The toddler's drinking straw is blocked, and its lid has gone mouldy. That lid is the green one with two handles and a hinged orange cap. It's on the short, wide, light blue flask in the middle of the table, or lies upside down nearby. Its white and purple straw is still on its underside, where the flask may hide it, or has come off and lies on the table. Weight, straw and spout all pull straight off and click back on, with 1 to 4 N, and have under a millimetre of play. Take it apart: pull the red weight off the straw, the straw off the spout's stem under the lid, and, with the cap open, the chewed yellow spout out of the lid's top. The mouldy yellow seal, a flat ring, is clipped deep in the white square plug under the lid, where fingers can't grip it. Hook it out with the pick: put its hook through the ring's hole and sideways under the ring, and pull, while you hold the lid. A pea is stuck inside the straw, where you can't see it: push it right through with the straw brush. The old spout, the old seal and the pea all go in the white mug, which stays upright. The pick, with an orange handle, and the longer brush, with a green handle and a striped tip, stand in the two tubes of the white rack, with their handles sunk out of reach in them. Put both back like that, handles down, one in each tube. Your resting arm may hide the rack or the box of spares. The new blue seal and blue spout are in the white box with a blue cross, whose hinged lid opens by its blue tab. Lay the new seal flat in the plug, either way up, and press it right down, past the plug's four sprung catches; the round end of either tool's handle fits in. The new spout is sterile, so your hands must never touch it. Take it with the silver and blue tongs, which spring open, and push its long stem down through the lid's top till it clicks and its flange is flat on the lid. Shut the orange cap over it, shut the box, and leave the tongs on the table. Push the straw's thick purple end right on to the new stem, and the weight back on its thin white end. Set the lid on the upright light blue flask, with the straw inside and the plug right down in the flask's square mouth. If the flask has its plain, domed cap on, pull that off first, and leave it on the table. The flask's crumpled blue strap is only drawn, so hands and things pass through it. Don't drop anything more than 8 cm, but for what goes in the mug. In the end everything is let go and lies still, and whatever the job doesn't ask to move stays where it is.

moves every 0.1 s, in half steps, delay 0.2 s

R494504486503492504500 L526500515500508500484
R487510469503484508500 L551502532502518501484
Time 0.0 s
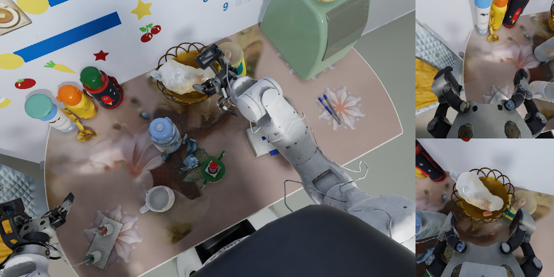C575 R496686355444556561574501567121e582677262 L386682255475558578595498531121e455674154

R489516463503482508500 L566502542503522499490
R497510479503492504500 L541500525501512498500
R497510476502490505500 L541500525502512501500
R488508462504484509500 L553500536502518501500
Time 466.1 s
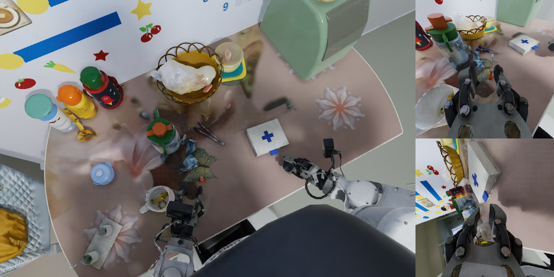C575 R564717291435550558536587466020e645621231 L486703266518521596598500482034e446663135

L513512497
L510512498500504500500
L510510498
R499500502 L510510498
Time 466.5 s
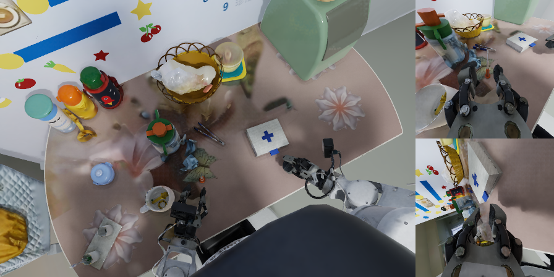C575 R564717291435550557536587466020e645621231 L489705266520521596598500480034e446664136

L510508498
L504504500
hold
hold
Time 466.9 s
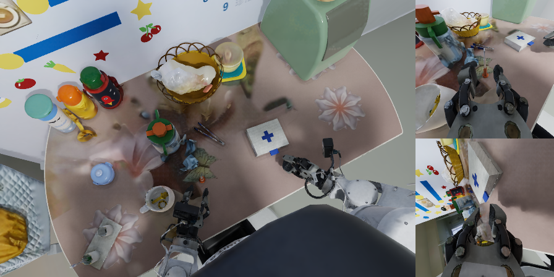C575 R564717291435550557536587466020e645621231 L491707266521521595598500479034e447665136

hold
L503506517
L505508530
L506506532
L505504521
L505504516500498500500
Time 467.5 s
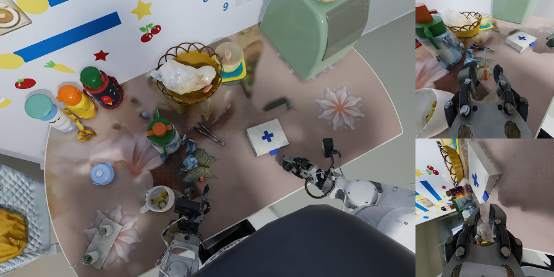C575 R564717291435550558536587466020e645621231 L491708269521521596598500479034e448667139

L505504516
L503504515
L502504514
L503504513
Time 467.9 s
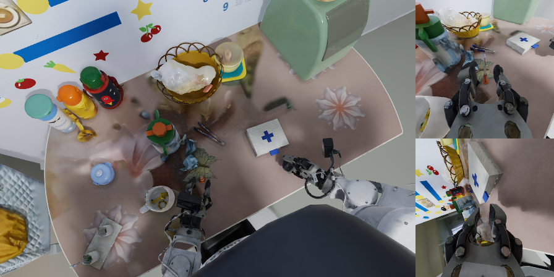C575 R564717291435550558536587466020e645621231 L492709273520521596598500480034e450669142

L503502513
L503504513
L504502511
L503502504500500500466
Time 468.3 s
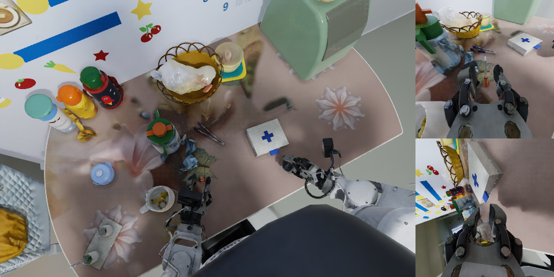C575 R564717291435550558536587466020e645621231 L492709275520521596598500480034e451670144

L502500501500500500466
L500500500500500500479
hold
hold
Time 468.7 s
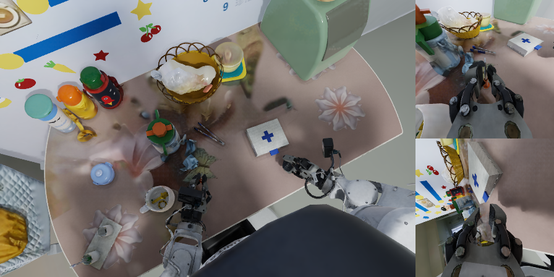C575 R564717291435550558536587466020e645621231 L493709276520521596598500480005e451670144

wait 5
L494470499
L489440499502498501496
L464418495504488500496
L446418491504482497496
L427420485504478497496
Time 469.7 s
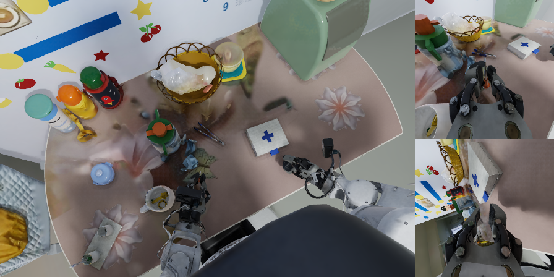C575 R564717291435550558536587466020e645621231 L490702276518521596598500482005e450669142

L417420483505476498496
L423438479504478497496
L434456480501482498496
L437466479501482498496
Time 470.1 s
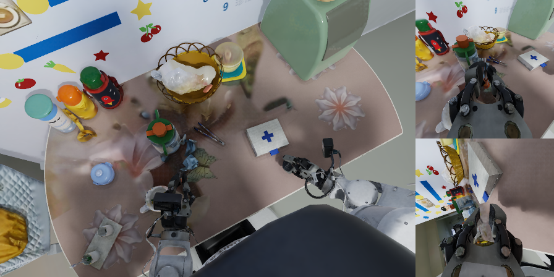C575 R564717291435550558536587466020e645621231 L476687273502518598600499498005e447664136

L459476488503488499496e508490479
L459486484500488500496e511490479
L443488476501482498496
L432486470501480498496
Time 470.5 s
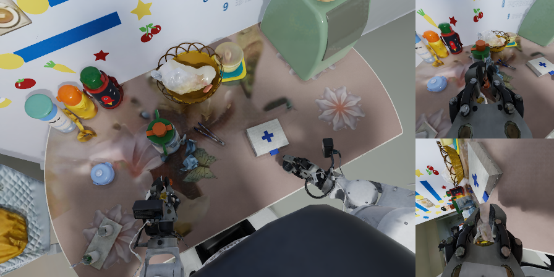C575 R564717291435550557536587466020e645621231 L464681270492517598600498509005e446661131

L458492481500488500496
L459496479500488500496
L444500469500482500496
L434504462498478499496
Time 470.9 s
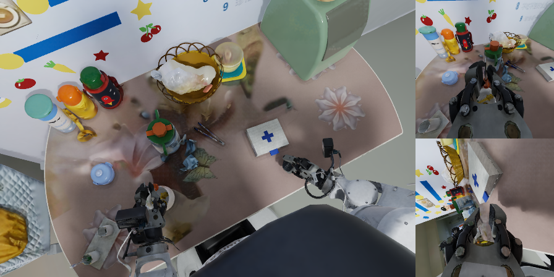C575 R564717291435550557536587466020e645621231 L454679265481517597598497520005e447658126

L459504475498486499496
L460504473499488502496
L448508465500482500496
L439512458498480499496
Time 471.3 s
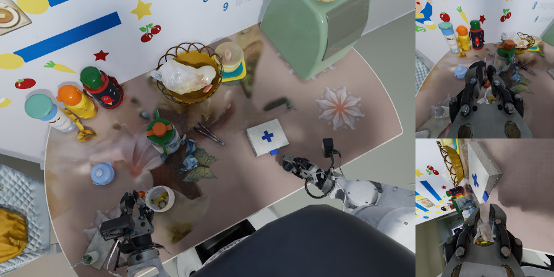C575 R564717291435550557536587466020e645621231 L443679259469517594595497532005e447654122

L461510471497488501496
L460508468497486501496e519488480
L451510459497480501496e527486478
L442512451497478501496
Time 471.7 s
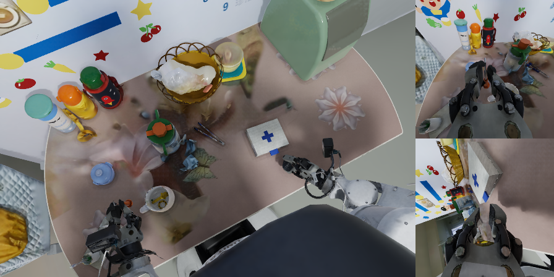C575 R564717291435550557536587466020e645621231 L433681252459518589591497542005e449651118

L463508468498486499496
L462510465497486501496
L454510454497480501496
L449512450497480501496e539490481
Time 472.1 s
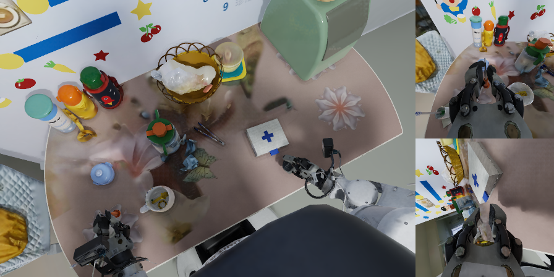C575 R564717291435550557536587466020e645621231 L424682245448519584585498553005e453648115

L469508469497488501496e535496489
L473512473497488501496
L475514474498488499496
L475516474498490499496
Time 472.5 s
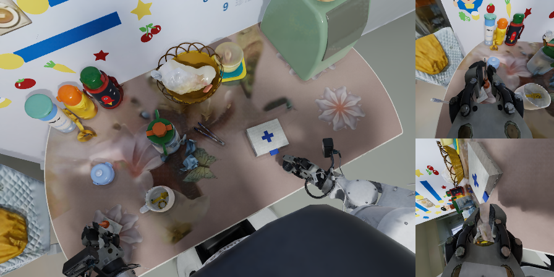C575 R564717291435550557536587466020e645621231 L416684237439520577578499562005e458647112

L480514478499492502496
L488510487e521504499
L495512493e520506501
L496514496
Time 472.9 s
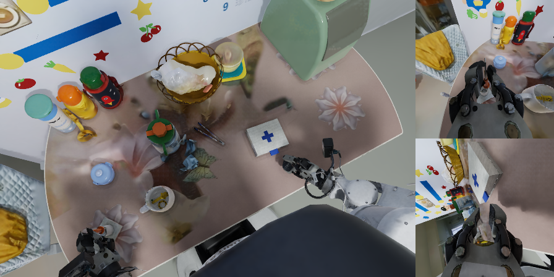C575 R564717291435550557536587466020e645621231 L412686233435520573574500567005e461647111

L496516496
L495514497500498500496
L496514498
L498514499
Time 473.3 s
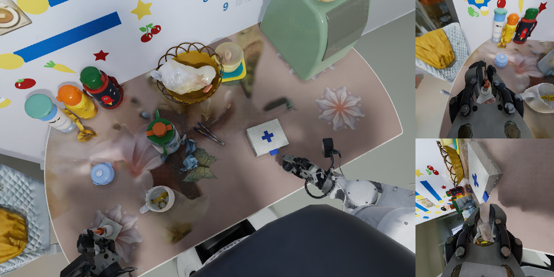C575 R564717291435550557536587466020e645621231 L411689232434520572574500567005e463648112

L498512499
L500506500
hold
hold
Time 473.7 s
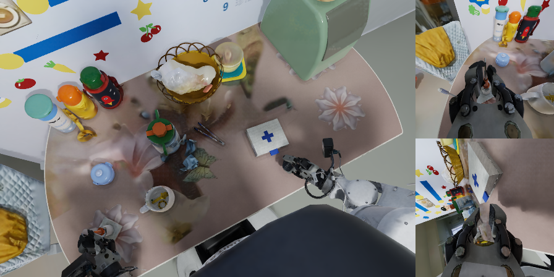C575 R564717291435550557536587466020e645621231 L411691231433520572573501568005e464648112

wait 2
L500502500
L500504500499500497496
L500506500
L500504500
L500506500
L500508500
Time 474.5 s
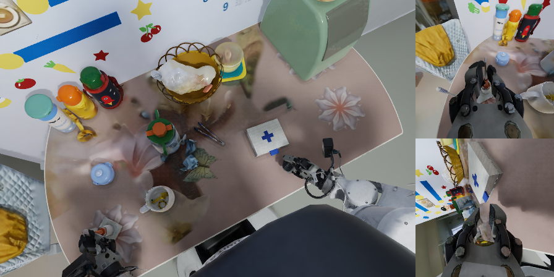C575 R564717291435550557536587466020e645621231 L411692231434521572573500568005e464649112

L500508500
L500510500
L500512500
L500514500
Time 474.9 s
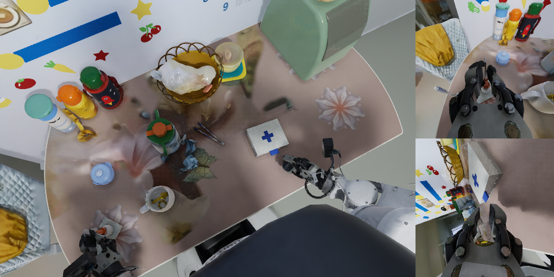C575 R564717291435550557536587466020e645621231 L411693231434521572574500568005e464649113

L500510500
hold
hold
hold
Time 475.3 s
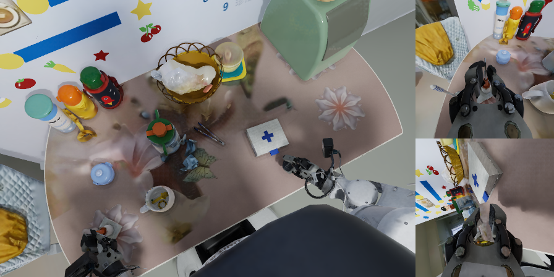C575 R564717291435550557536587466020e645621231 L411695231434521572573500568005e465650113

L502518501
L502534501
L500536500
L500528500
L500522500
